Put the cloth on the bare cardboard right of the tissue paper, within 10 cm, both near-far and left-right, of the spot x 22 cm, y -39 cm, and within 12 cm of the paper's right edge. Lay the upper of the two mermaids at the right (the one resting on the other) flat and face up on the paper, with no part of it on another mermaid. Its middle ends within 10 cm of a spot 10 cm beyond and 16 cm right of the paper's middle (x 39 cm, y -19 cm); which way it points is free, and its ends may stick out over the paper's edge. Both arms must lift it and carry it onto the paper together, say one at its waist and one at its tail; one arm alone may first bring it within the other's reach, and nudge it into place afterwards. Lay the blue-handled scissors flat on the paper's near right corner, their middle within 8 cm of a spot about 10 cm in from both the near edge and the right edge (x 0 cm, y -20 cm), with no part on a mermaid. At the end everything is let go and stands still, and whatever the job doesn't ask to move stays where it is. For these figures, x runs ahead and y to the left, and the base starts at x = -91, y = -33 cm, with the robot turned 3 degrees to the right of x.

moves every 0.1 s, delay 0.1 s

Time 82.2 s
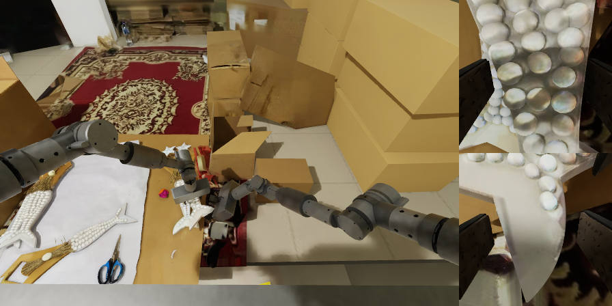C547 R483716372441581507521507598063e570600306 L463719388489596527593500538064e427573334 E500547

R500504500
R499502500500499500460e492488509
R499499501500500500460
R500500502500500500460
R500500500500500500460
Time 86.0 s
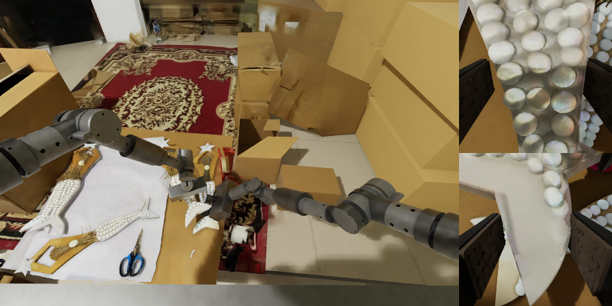C547 R470719371438578510518501598046e558602305 L450719388485593534592501539064e422571334 E500547

B506514521
B506514521
B506514521
B506515520
B505511515
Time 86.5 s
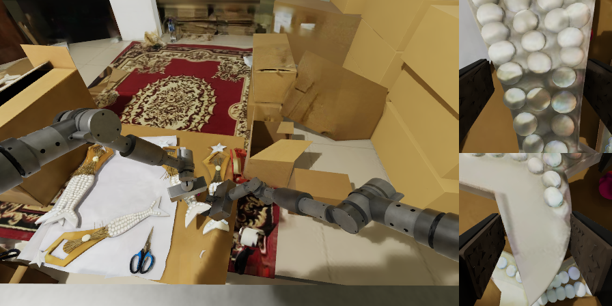C547 R469714370438578509516501599046e559598304 L448714386484593533591501541064e422566332 E500547

B504507509
B502503505
hold
hold
hold
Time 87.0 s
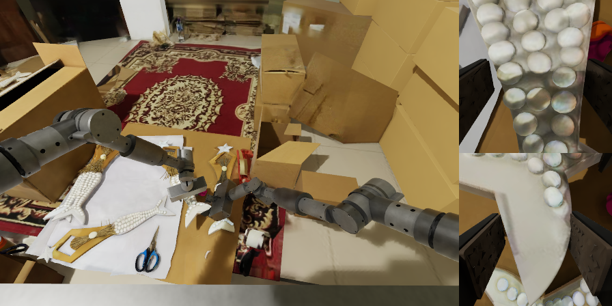C547 R475714369438578510518501598046e563599301 L454714385485593534592501540064e427565332 E500547

hold
R495501492500503501490 L497501493500502500490
R490501484500506501490 L494502487501505500490
R494503486501504500490 L496501492501504500490
R496507489499503499490 L498505495499503499490
R494508490498503499490 L497509494498503498490
R494506492498502499490 L497509493498502499490
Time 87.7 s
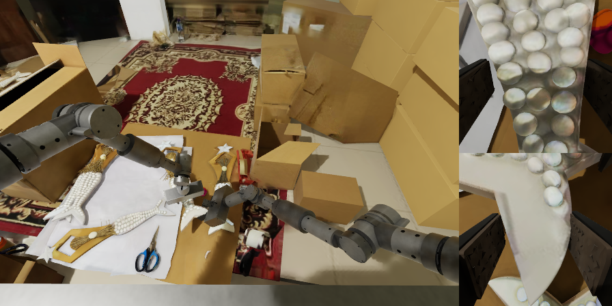C547 R471715363439578515526502597046e565606293 L451715381488593534595501532064e427563333 E500547

R497506495498501499490 L498509496498501499490
R499506498498501499490 L499509497498500499490
R499504500498500499490 L499508497498500499490
R499502500 L499505499
R499501501 L500504499499500500490
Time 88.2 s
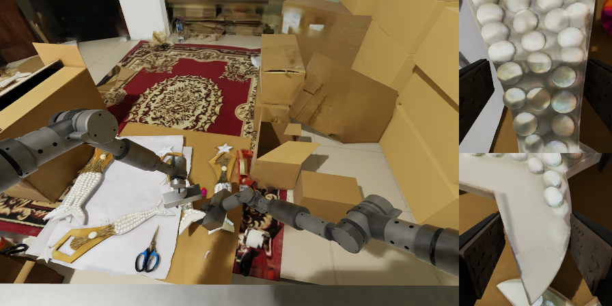C547 R470718361441579512526505596046e561602296 L451719379490594531595500532064e423567332 E500547

R500504500499500500490 L500505500498500500490
R499504500e494496508 L500507500
R498503502498500500490e500507502 L499507499499499499490
R499504500 L499505499
R500502500 L500503501
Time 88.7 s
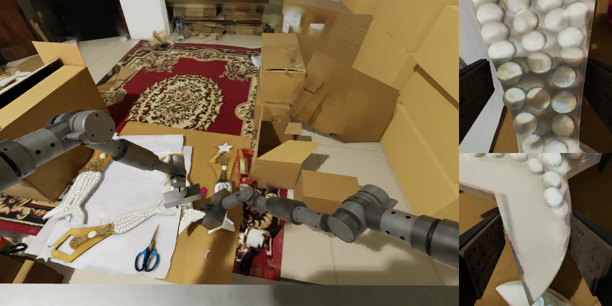C547 R470718362441580511526506596046e559598299 L451720380490595529595500532064e422568332 E500547

Re498497502
Re497496502
hold
hold
hold
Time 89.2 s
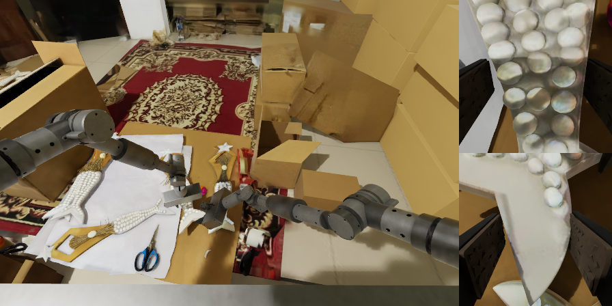C546 R473717364441580510525506597046e563597303 L454719382490595529594500533064e425567334 E500547

hold
R500501500500501500516
R500501500500500500516
R500501500500500499511
hold
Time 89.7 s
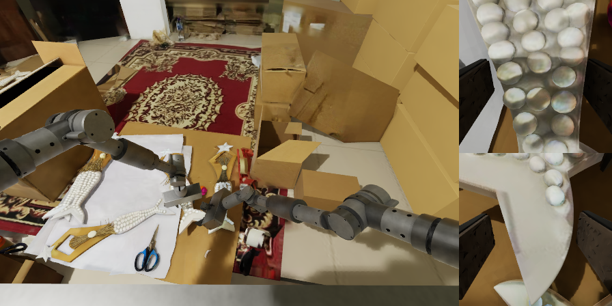C546 R473717364441580510525506597062e564598302 L454719382490595529594500533064e425567334 E500547

hold
hold
R504494499
R507487498
R515484494
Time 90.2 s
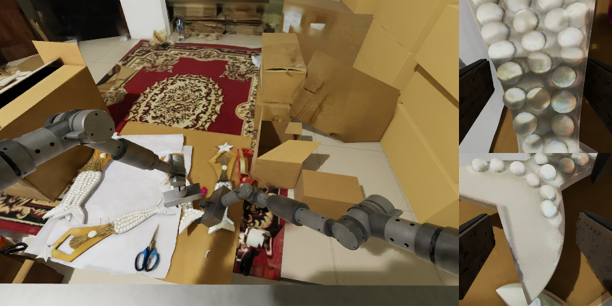C546 R474713365441580511526506596062e568604296 L454719382490595529595500533064e425567334 E500547

R516476495
R525483491 L499501503
R527482493 L498502505
R529484492 L497503506500499500490
R531486492 L495504508500497501490
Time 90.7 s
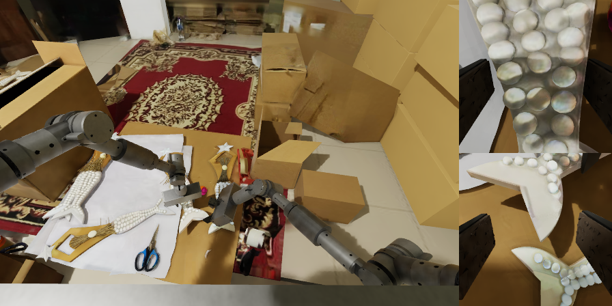C546 R486702360441580510525506597062e581616281 L453719384490595530594499533064e424568334 E500547

R531487492 L494505510501497501490
R530487491 L494506510501497500490
R530488492 L494505511
R526490493 L495505508501498501490
R520492494 L496504506
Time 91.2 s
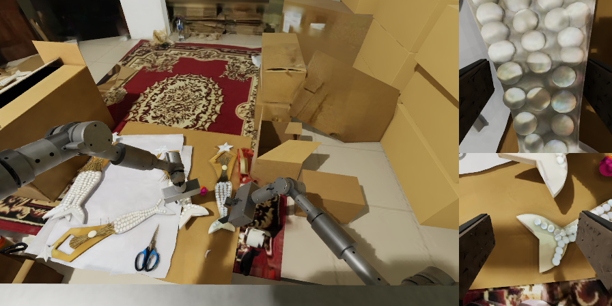C546 R501694356441580510525506597062e591621271 L450721390488594531592500538064e422574332 E500547

R516494496e515503494 L497503505500499500490
R512495497e512503497 L497503504
R508497498 L498502503500499500490
R502500499 L498504503501498501490
L497505505
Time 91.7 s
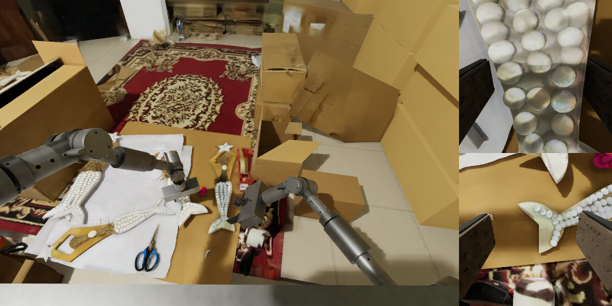C546 R507692355441580510525506597062e596623268 L449722392486594531591500541064e421577330 E500547

L497506504
L498505503501499501490
L498504501
L500504500
L500506500501500501490
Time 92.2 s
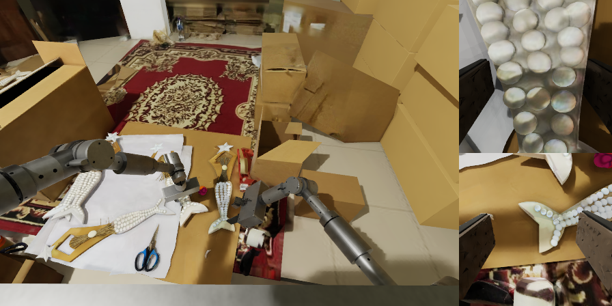C546 R506692355441580510525506597062e596623268 L448724394485594532591500542064e421582327 E500547

L500507500
L500505498501501500490
L500502499
hold
hold
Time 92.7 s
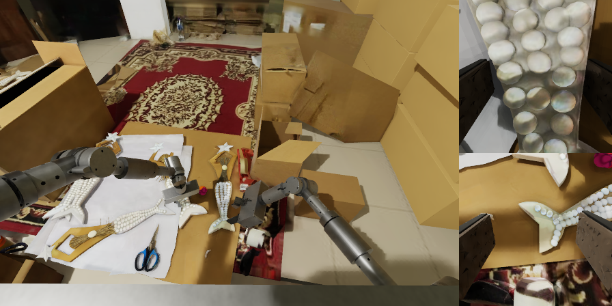C546 R506692355441580510525506597062e596623268 L447727393484593534591501541064e422584326 E500547

hold
L500501500500500500515
L500501501500500500515
L500500500500500500510
hold
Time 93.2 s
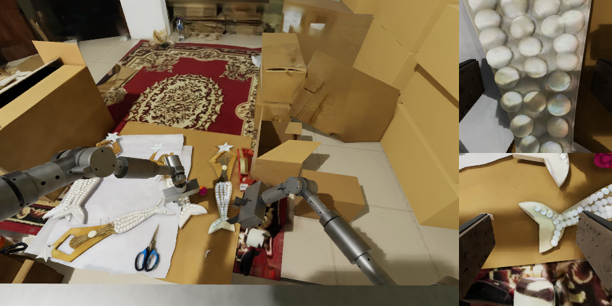C546 R506692355441580510525506597062e596623268 L447726394484593534591501541079e422584326 E500547

hold
hold
L500495499
L500489499
L502480498
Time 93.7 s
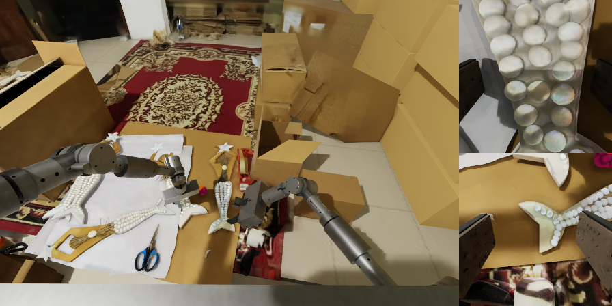C546 R506692355441580510525506597062e596623268 L448725392484593533591501542079e423578329 E500547

L503473498
L504465496
L505459495
L504476496
L502491503
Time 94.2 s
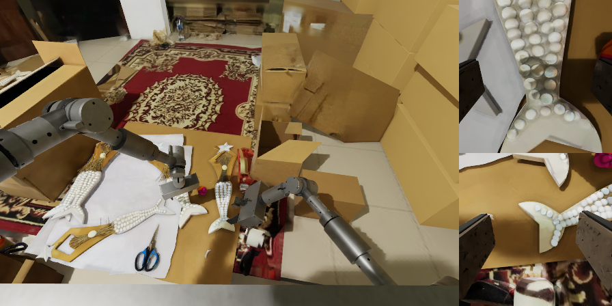C546 R507692355441580510525506597062e596623268 L450708391485593534591500541079e426560336 E500547

hold
hold
hold
hold
hold
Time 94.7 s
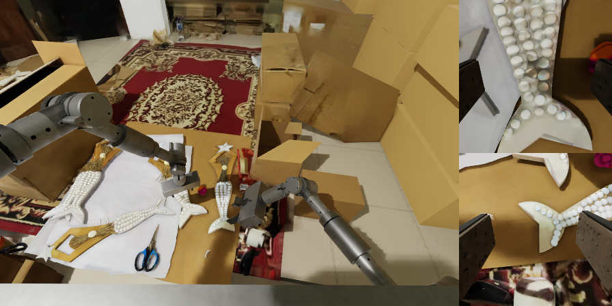C546 R506692355441580510525506597062e596623268 L450708390485593534591500541079e426558337 E500547

hold
hold
hold
hold
hold
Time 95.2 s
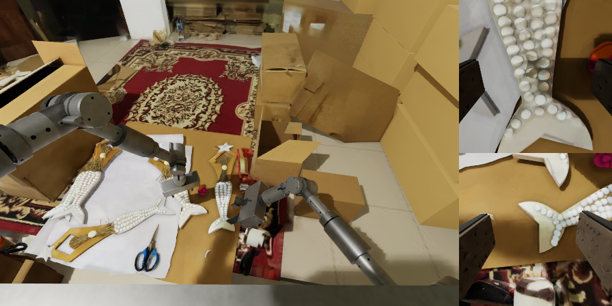C546 R506692355441580510525506597062e596623268 L450709390485593534591500541079e426558337 E500547

hold
hold
hold
hold
hold
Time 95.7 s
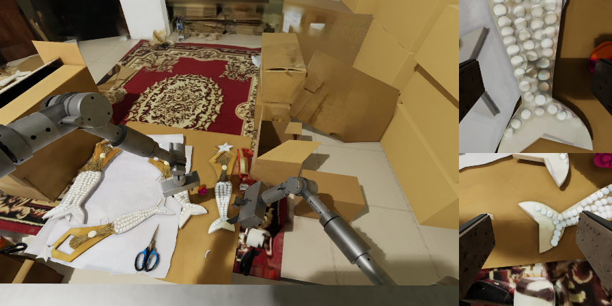C546 R506692355441580510525506597062e596623268 L450709390485593534591500541079e426558337 E500547

done
